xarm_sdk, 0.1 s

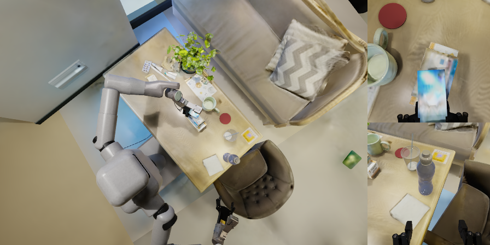R 253 -447 307, 75 29 -59, 35 -94 -1, 70. L 477 88 161, 17 -47 -86, -94 -34 0, 33. Camera 275 -44 1366, 10 9 -99, 74 -67 1
right.set_servo_cartesian([253.0, -446.7, 306.9, -179.3, -53.9, 20.2])
right.set_gripper_position(850)
left.set_servo_cartesian([476.8, 87.8, 161.2, 180.0, -30.3, -70.4])
left.set_gripper_position(401)

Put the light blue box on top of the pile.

left.set_servo_cartesian([480.0, 80.0, 163.0, 180.1, -30.3, -74.7])
left.set_gripper_position(325)
